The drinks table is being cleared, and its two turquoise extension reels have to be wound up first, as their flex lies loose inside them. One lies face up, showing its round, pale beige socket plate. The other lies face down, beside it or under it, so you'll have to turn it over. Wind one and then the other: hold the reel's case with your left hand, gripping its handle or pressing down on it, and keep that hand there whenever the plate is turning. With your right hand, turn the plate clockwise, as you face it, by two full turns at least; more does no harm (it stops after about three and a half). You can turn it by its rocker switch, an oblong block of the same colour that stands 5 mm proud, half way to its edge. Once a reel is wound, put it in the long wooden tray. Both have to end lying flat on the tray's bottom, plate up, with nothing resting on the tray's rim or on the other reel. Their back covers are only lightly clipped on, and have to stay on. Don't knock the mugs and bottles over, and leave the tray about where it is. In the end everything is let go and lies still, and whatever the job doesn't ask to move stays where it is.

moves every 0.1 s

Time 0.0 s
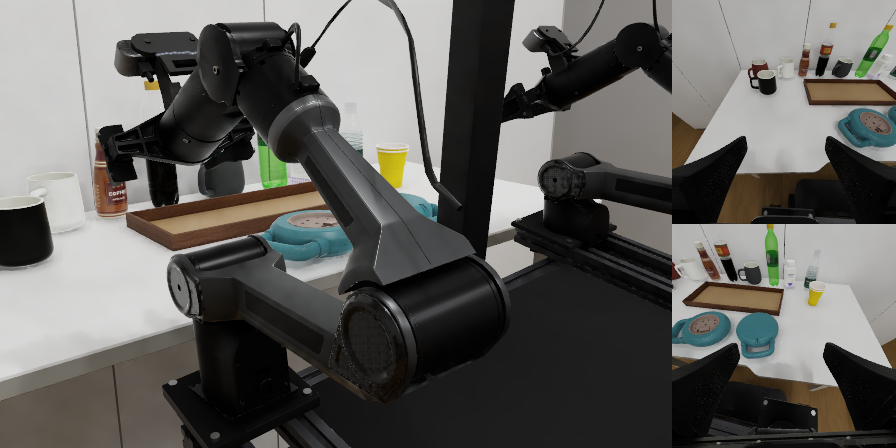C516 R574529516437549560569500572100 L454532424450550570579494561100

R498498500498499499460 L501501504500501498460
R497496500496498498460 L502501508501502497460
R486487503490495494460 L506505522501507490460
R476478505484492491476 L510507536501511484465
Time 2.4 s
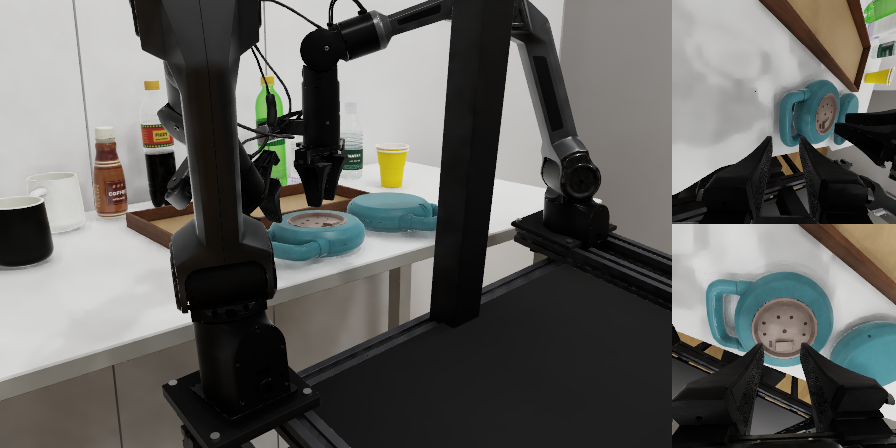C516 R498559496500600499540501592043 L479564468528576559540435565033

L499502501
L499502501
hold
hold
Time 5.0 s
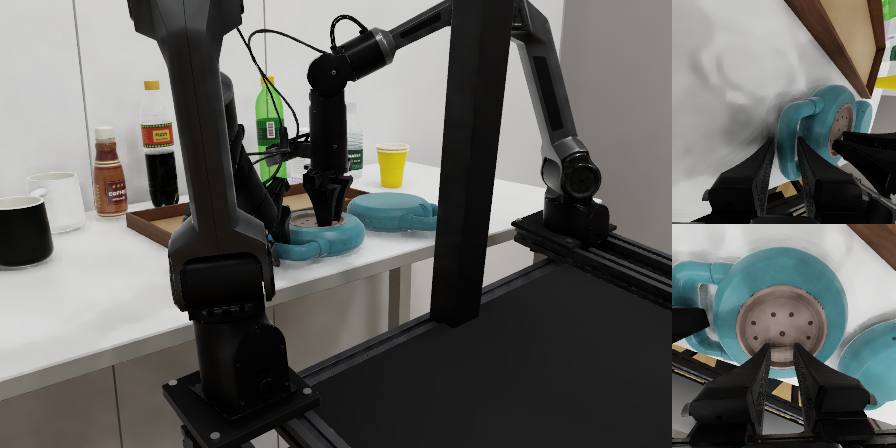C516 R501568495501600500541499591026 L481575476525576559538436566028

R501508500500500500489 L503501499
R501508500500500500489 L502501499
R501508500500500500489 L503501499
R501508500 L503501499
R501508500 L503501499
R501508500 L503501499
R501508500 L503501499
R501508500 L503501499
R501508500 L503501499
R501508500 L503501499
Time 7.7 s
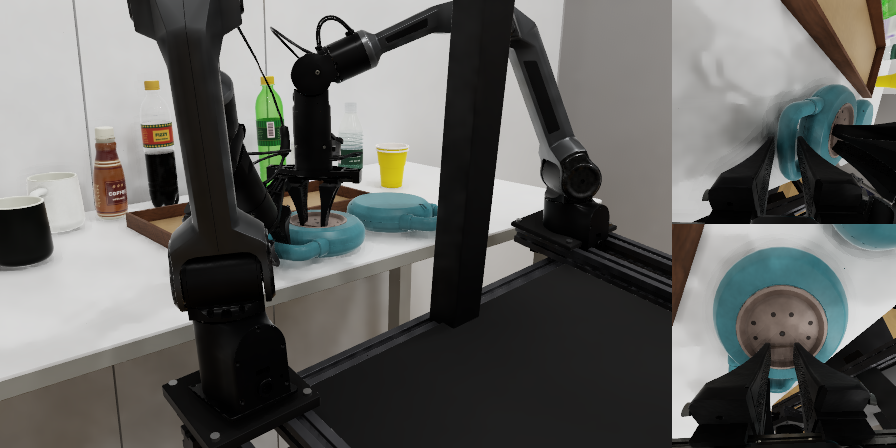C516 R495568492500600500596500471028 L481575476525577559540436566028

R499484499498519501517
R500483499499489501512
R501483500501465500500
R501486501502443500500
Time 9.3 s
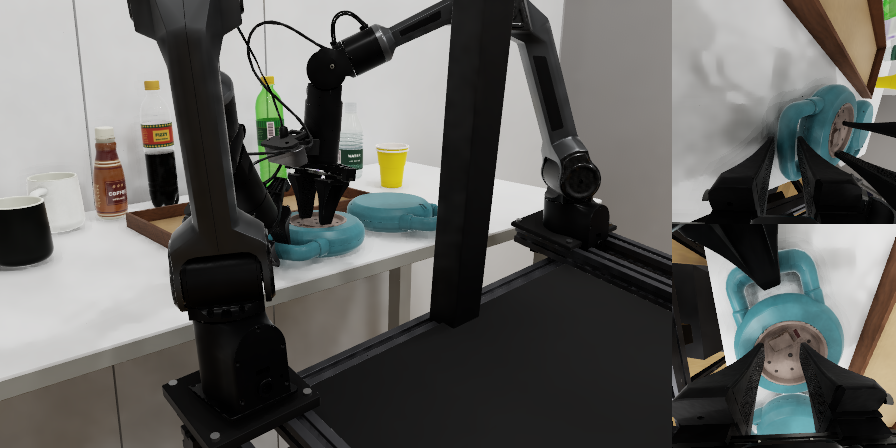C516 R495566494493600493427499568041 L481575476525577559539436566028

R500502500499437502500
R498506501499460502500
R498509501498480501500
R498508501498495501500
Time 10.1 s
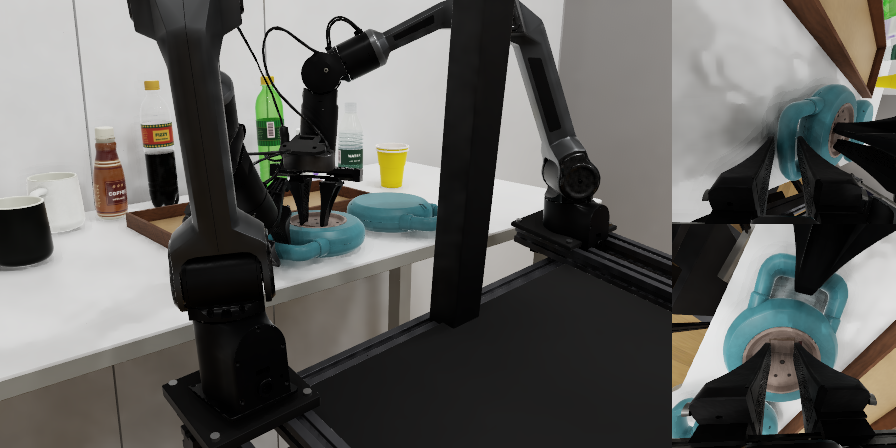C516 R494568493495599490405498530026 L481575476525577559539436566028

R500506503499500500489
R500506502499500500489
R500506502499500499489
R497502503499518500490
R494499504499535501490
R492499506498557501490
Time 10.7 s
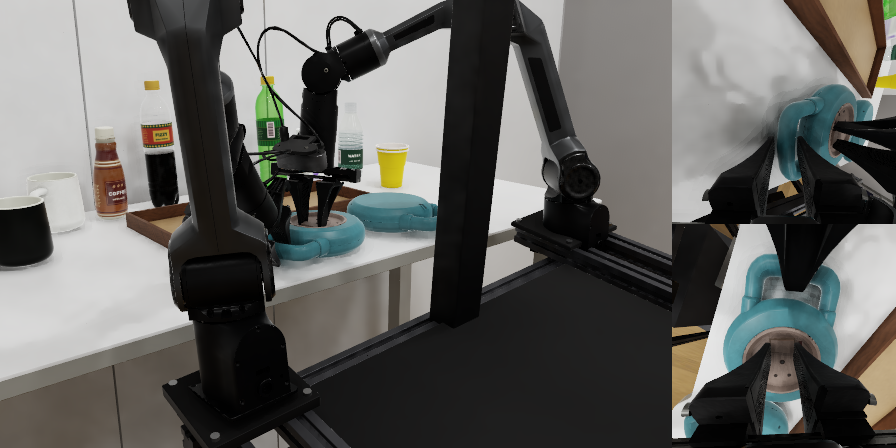C516 R494568494493599491413498549026 L481575476525577559539436566028

R492500508497570501490
R493500510497577501490
R494500511497580502490
R498501513497581501490
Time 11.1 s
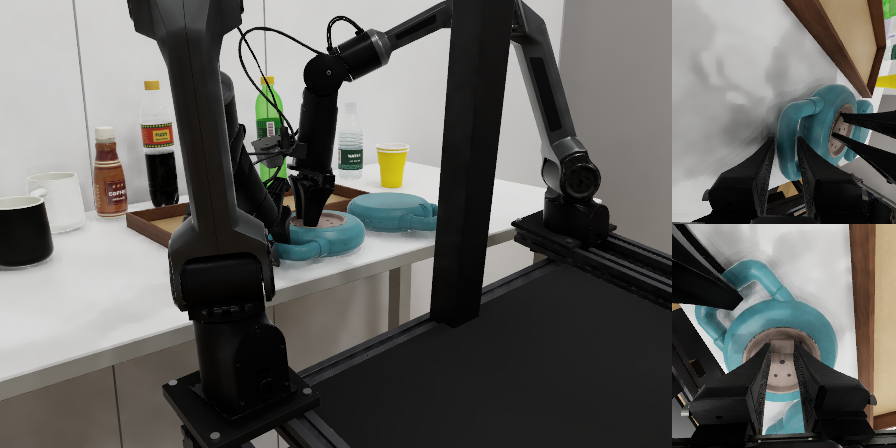C516 R492568497488599499476498597026 L481575476525577559539436566028

R501502513497581500490
R504502513497580500490
R507502512497581500490
R509502510497581500490
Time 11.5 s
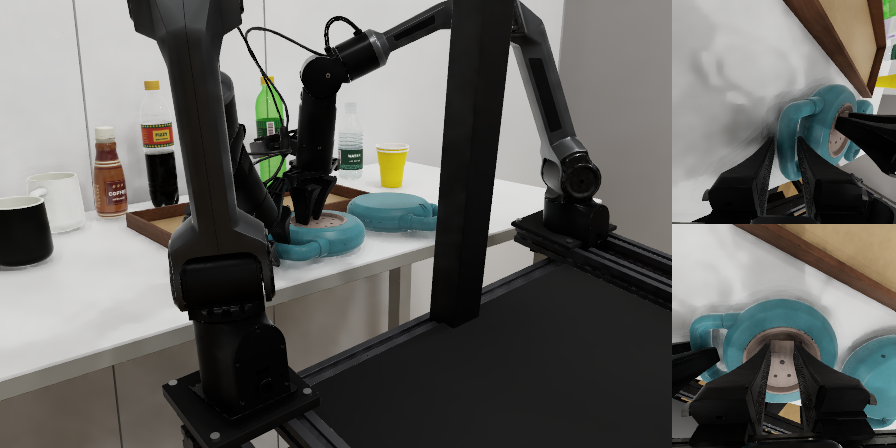C516 R493568500490599509558499581026 L481575476525577559539436566028

R511502508497581500490
R513502505496582500490
R514502503496582500490
R512502500496575500490
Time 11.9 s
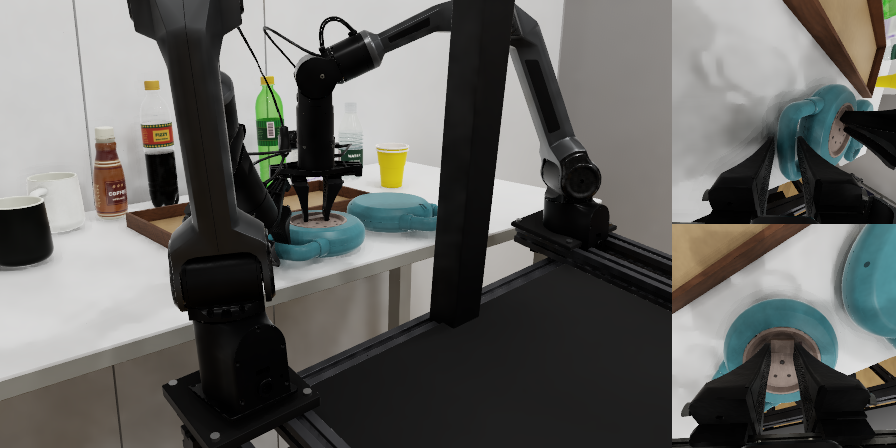C516 R496568502499599513600500508026 L481575476525577559539436566028

R511502498497567500490
R506492498497543501517
R502482498497523501517
R498482499499490501512
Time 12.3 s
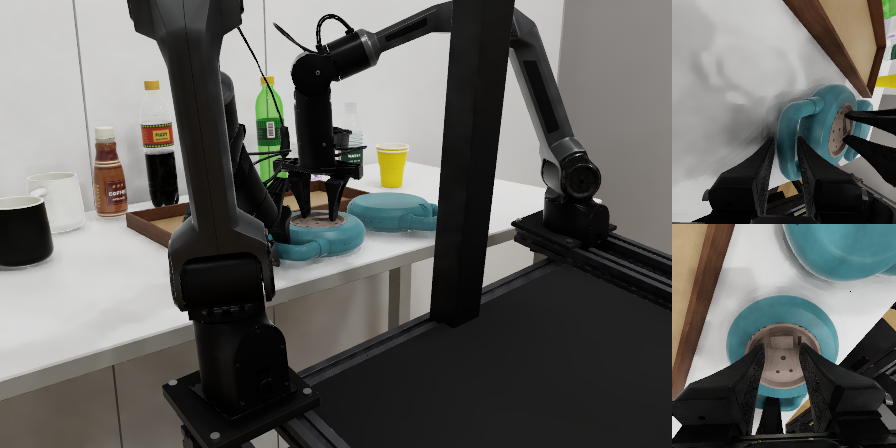C516 R497566500504599510593501464041 L481575476525577559539436566028

R499485501501466501500
R500489502501444501500
R500491503500432501500
R499494502500425500500
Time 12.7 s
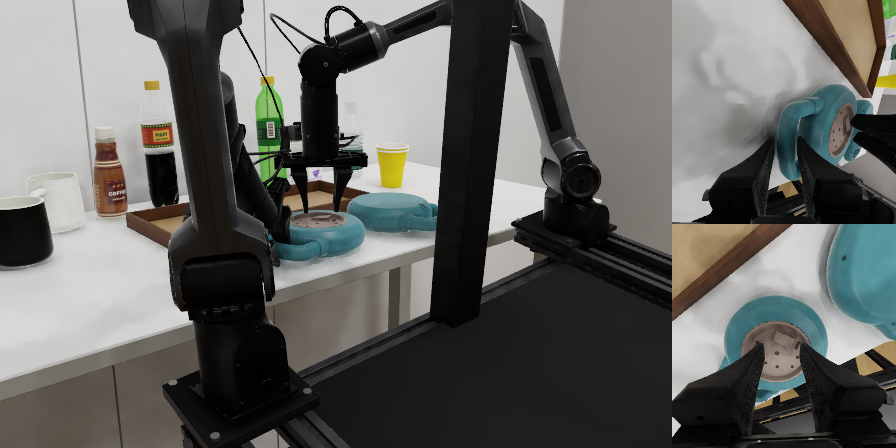C516 R498564501498599510598499521041 L481575476525577559539436566028

R499495501499423500500
R499497501499422499500
R500497502498423498500
R500499502499423497500
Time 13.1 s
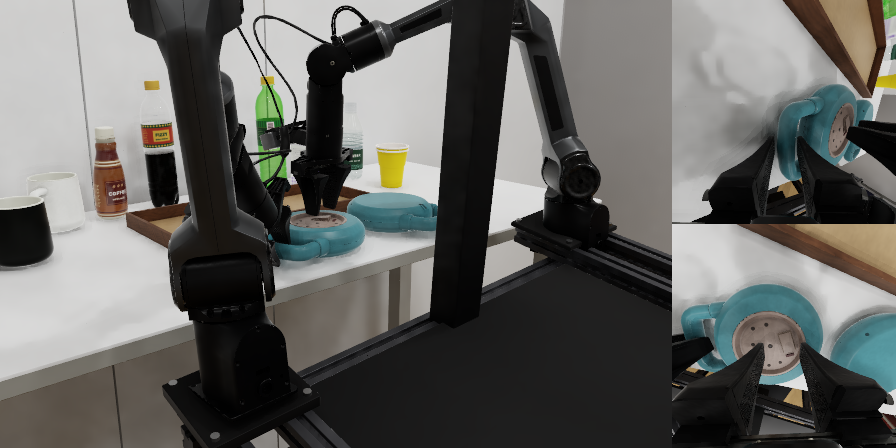C516 R498564501496600504546498589041 L481575476525577559539436566028

R501500502499423496500
R501501501500423496500
R501502501501423496500
R498502502502423498500
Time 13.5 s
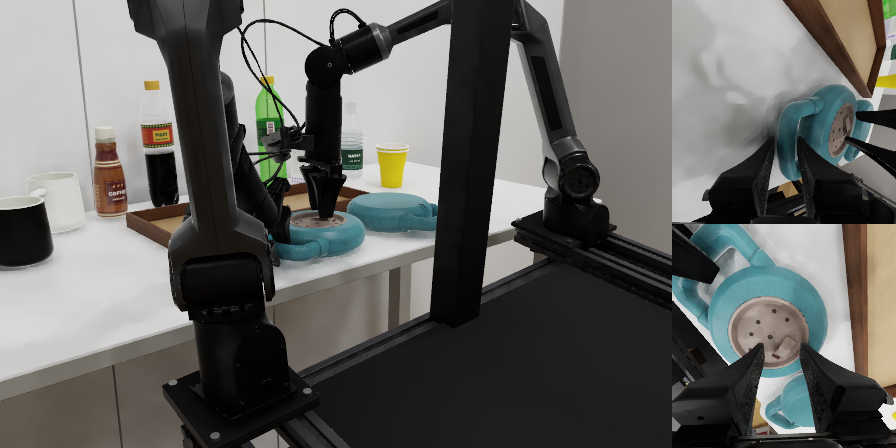C516 R498565502498600501462498592041 L481575476525577559539436566028

R496501503503423499500
R498502503503430499500
R499504503502437499500
R499507502501460500500
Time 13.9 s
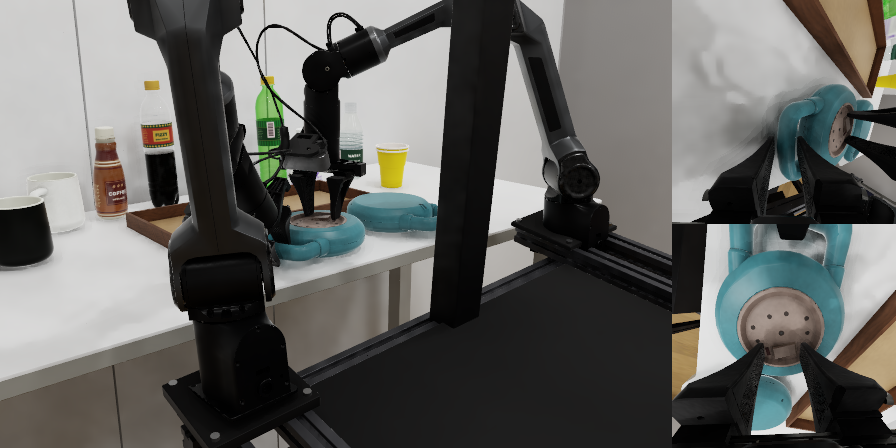C516 R497567502500600501408499540041 L481575476525577559539436566028

R498510503500480501500
R499509503500494501500
R500507503
R500507503499500501472
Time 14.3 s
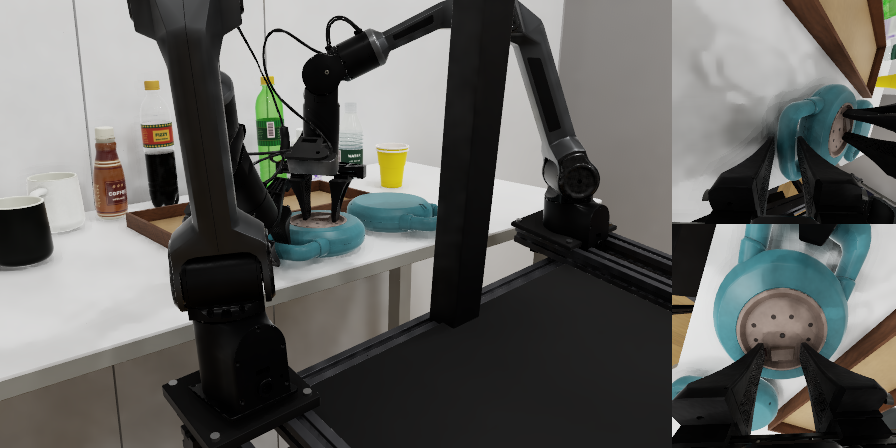C516 R497568502499600502405499530036 L481575476525577559539436566028

R500506503499500501472
R500506503499500501484
R500506503500500500489
R500506503500500500489
R500506503500500500489
R500506503
R500506503
R500506503
R500506503
R500506503
R500506503
R500506503
R500506503
R500506503
R500506503
R500506503
R500506503
R500505503
R504503501499518500490
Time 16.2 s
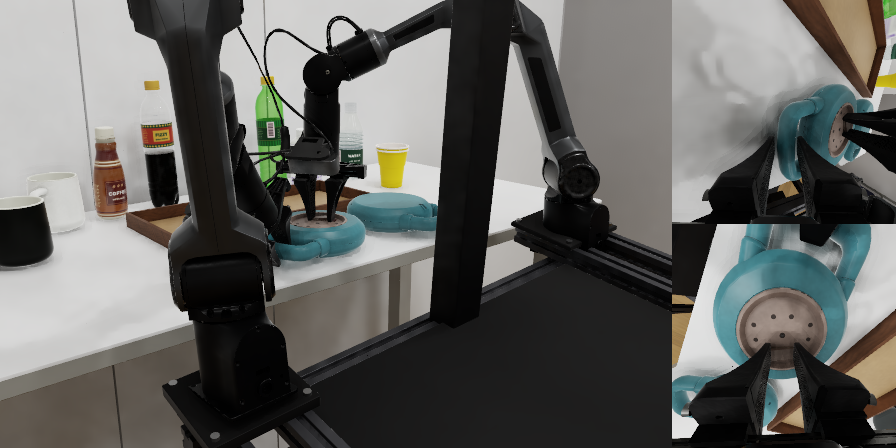C516 R497568502499600502405499530026 L481575476525577559540436566028

R507500499499536500490
R510500497498558500490
R511501494498571500490
R510501491498578500490
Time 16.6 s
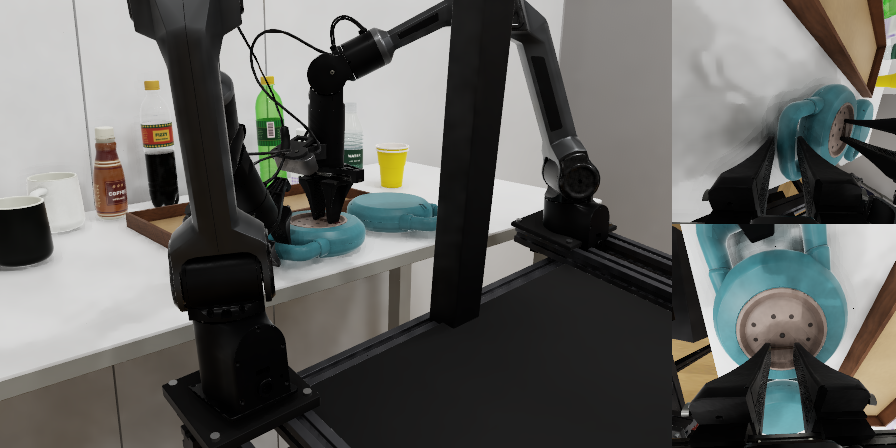C516 R500568501500600501437499578026 L481575476525577559540436566028

R509501488497581500490
R505502487497581500490
R501502486497581499490
R498502487497581499490
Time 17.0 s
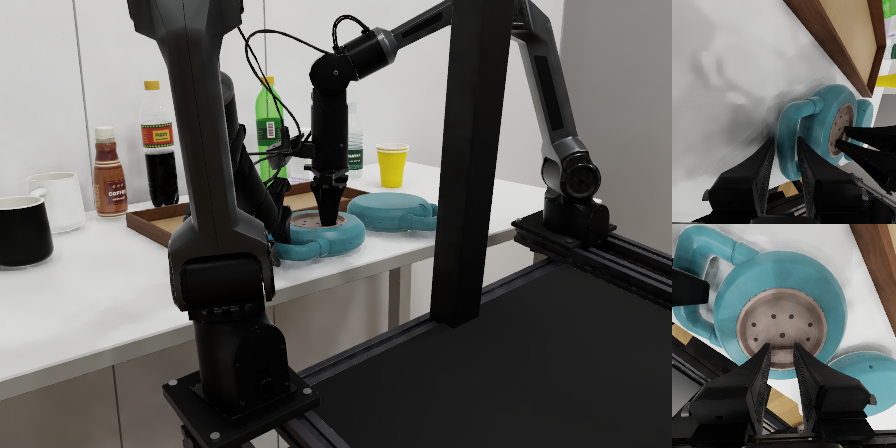C516 R501568497500600501519499598026 L481575476525577559540436566028

R496502487497581499490
R494502489497582499490
R492502490497582499490
R490501493496582499490
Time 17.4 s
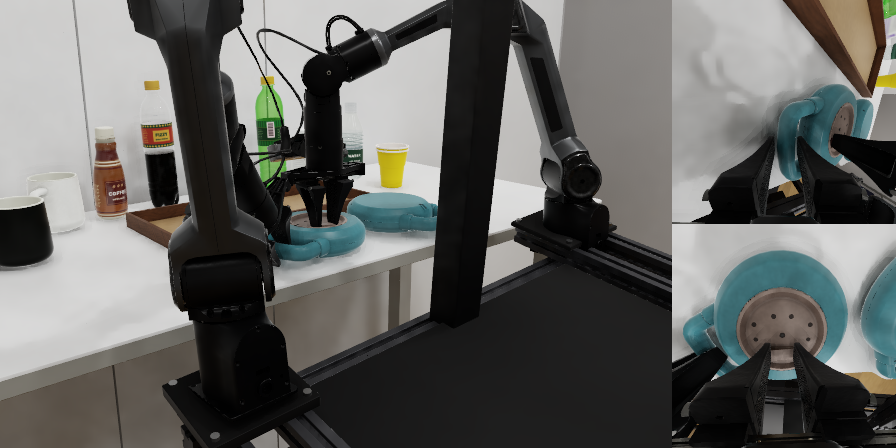C516 R499568493500600501587499549026 L481575476525577559540436566028

R488501496496582500490
R489501499497575500490
R490501501497568500490
R494492501497544500517
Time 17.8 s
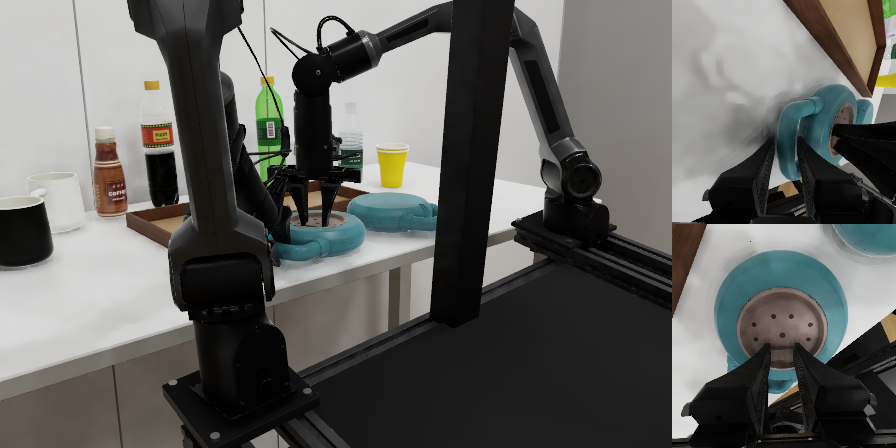C516 R495568492500600500596500473028 L481575476525577559540436566028

R498482499498524501517
R500481499499490500512
R501481498501465500500
R502483498502443500500
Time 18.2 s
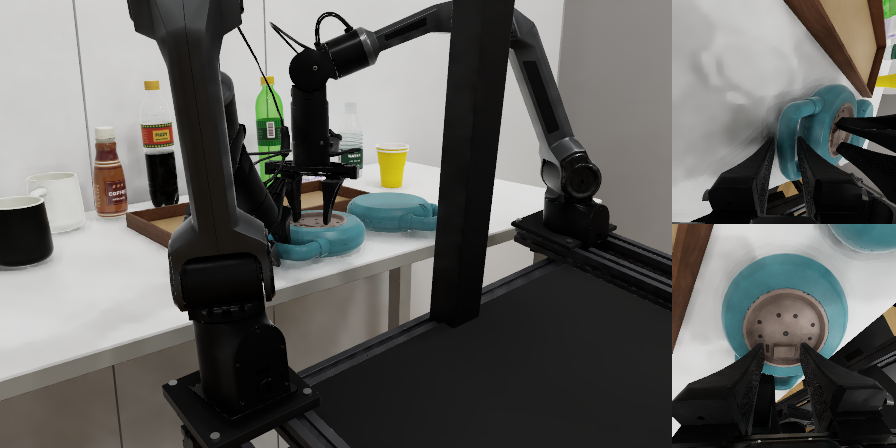C516 R494566493500600499598500482041 L482575476525577559539436566028

R503486498503431500500
R501487499504425501500
R500488499505422503500
R501490499506421503500
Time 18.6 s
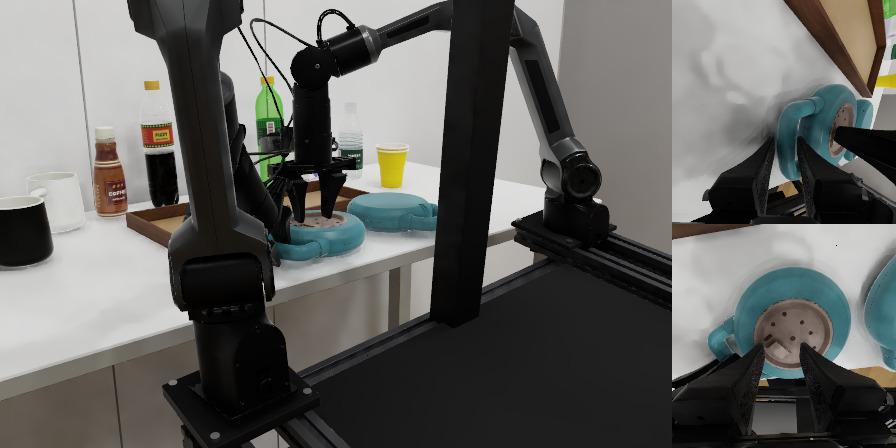C516 R495566494499600501580500560041 L482575476525577559539436566028

R501491499506421504500
R499492499504422506500
R499492499503423507500
R498493499502423507500
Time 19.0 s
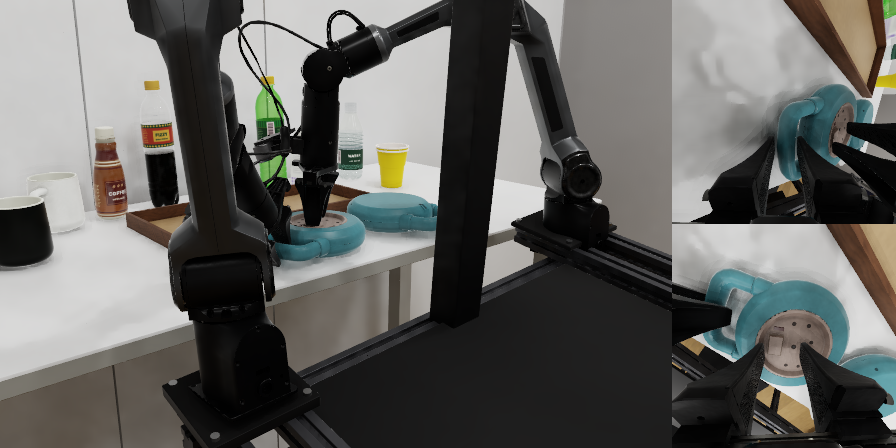C516 R495566494494600501505499600041 L482575476525577559539436566028

R498493499501423507500
R499495499499423505500
R500496499499423503500
R500497498499430502500
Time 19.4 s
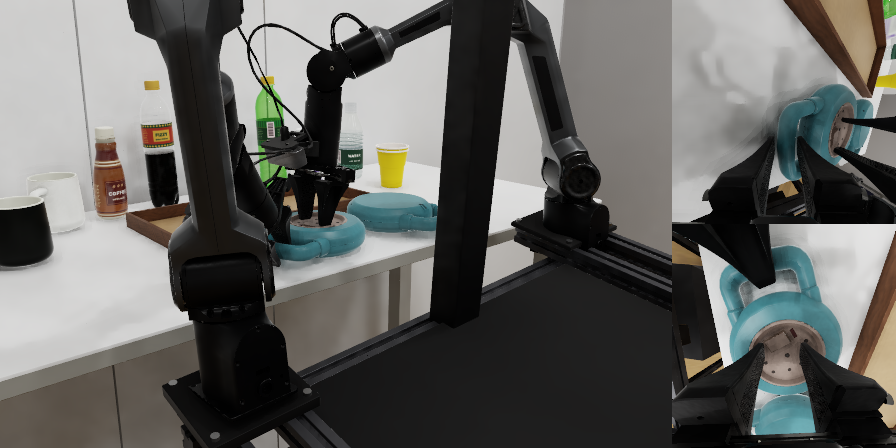C516 R495567495493599493427499569041 L482575476525577559539436566028

R500498498499437501500
R499501498499460501500
R500505498499480501500
R500505499499494501500
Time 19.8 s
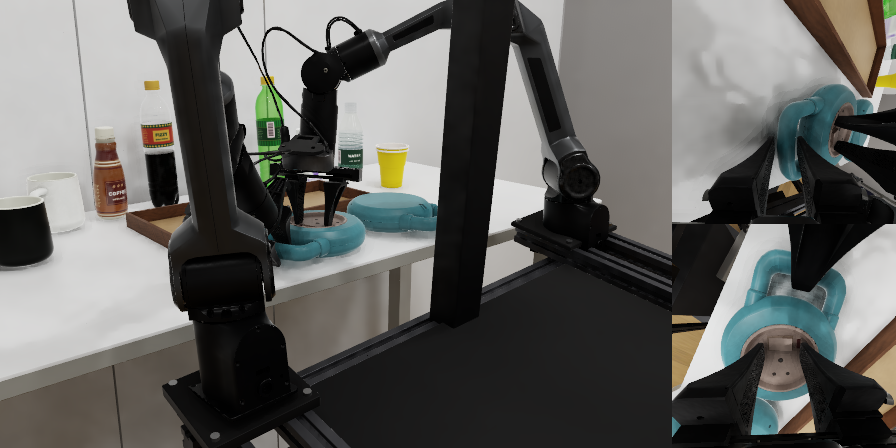C516 R494568494495599490405498531042 L482575476525577559539436566028

R501506500
R501506500499499499472
R501506500499500499472
R499505501499500500484
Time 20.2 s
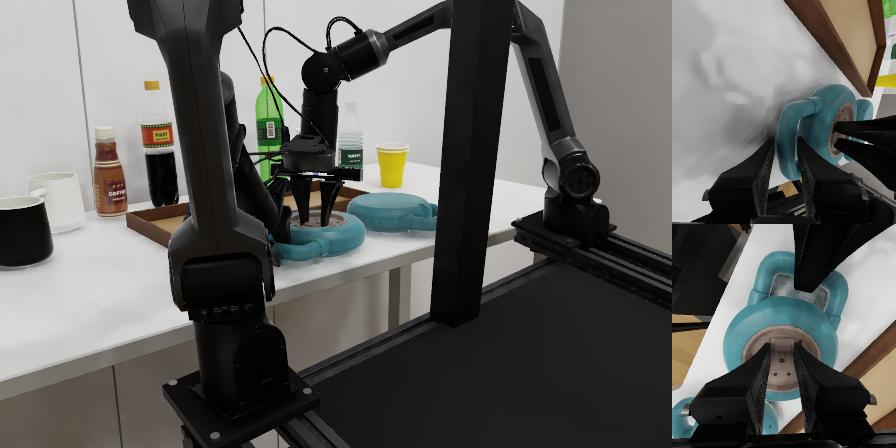C516 R495568494495599489405499530026 L482575476525577559539436566028

R499506501499500500489
R499506501500500500489
R499505501500500500489
R496502502499518501490
R494499503499535501490
R491499505498557501490
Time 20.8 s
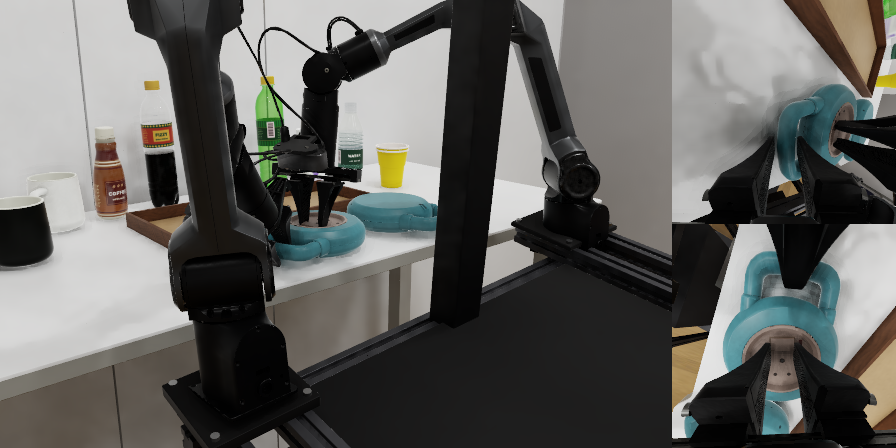C516 R494568494493599490413499549026 L482575476525577559539436566028

R491499507498570501490
R492499509498577501490
R493499511497579502490
R497501512498580501490
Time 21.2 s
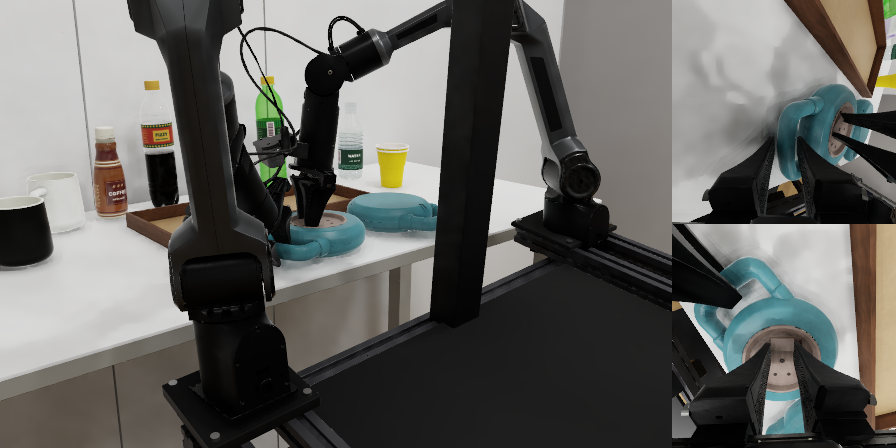C516 R492568497488599498476499597026 L482575476525577559539436566028

R499502512498580500490
R502501512498581500490
R505501512498580500490
R507501510498581500490
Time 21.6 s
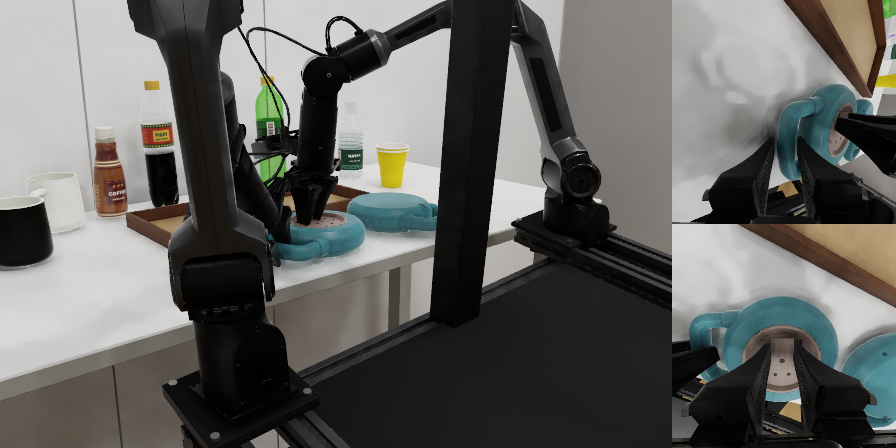C516 R493568500491599508559499581026 L482575476525577559539436566028

R509501509498581500490
R511502506497582500490
R512502504497582500490
R512502502497575500490
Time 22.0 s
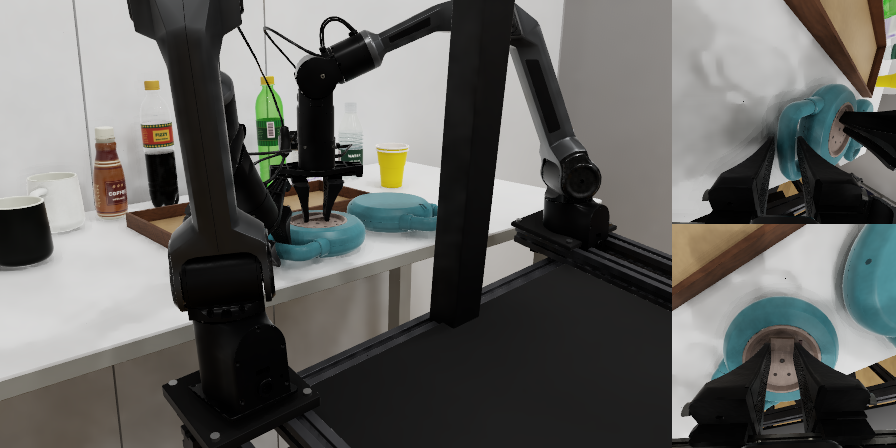C516 R496568501499599512600500508026 L482575476525577559539436566028

R511502501497568500490
R506492501498544500517
R502482501498524500517
R500482501500491500512
